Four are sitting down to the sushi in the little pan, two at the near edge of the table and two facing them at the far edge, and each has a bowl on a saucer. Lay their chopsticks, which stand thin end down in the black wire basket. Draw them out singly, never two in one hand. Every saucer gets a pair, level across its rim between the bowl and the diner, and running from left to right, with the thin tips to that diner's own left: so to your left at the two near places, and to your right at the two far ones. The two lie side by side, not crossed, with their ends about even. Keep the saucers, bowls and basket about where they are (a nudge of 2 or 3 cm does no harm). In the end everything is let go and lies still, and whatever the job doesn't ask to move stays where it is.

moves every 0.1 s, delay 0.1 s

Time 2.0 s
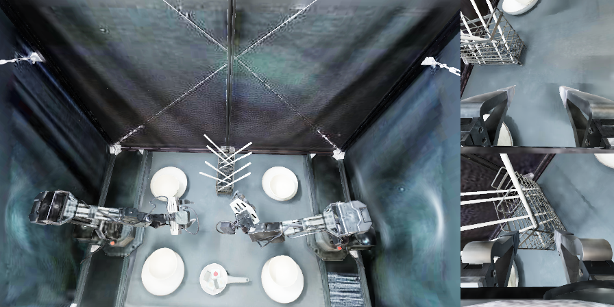C563 R519763339483555582561571465040 L470781325567565535487464592062

R511479517536504479500
R511480516534505480500
R508486522525504486500
R505491528516502492500
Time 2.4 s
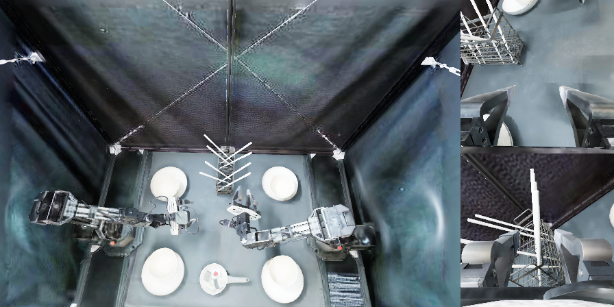C563 R523758345497520598579561490040 L470781325567565535487464592062

R504494525508502496500
R505496519504502498500
R503496510
R502497506
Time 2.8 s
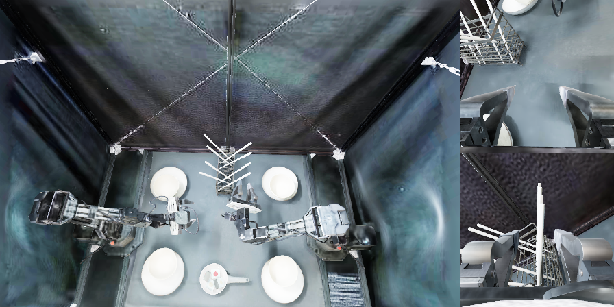C563 R524757351499511599582557495040 L470781325567565535487464592062

R502497504
R502496504
R502496504
R503496505
R503496505
R502496504
R503496504
R503496504
R503496504
R503496504
R503496504
R503496504
R502497503
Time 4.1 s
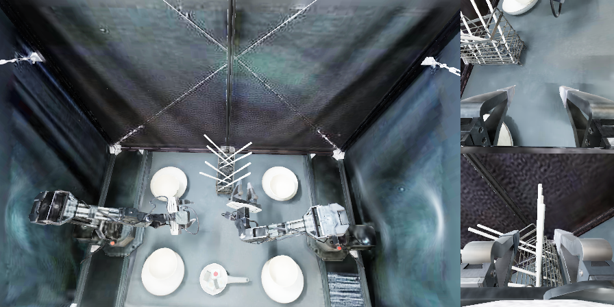C563 R524757352499510599582557495040 L470781325567565535487464592062

R501498502
R500498501
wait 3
R501497507500500501500
R502496514501501502500
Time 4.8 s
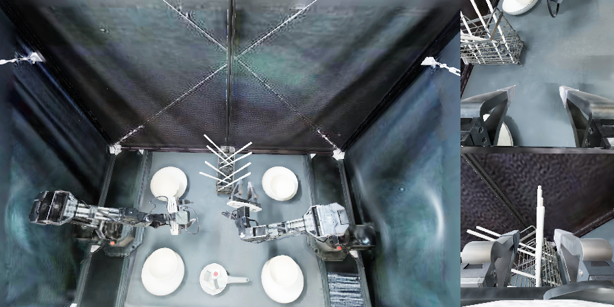C563 R524757353500509600582557495040 L470781325567565535487464592062

R503497521
R503497523
R502498519
R500499513
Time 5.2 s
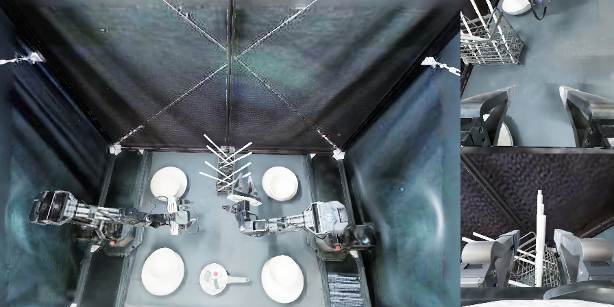C563 R525756360501508600582557494040 L470781325567565535487464592062

R500499506500500502460
R499499502500500502460
R499498500500500502475
R499498499500499502495
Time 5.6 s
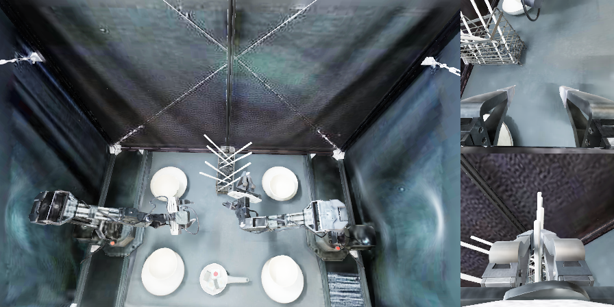C563 R525756362501508600582557494004 L470781325567565535487464592062

hold
hold
hold
R503495500
R506490500
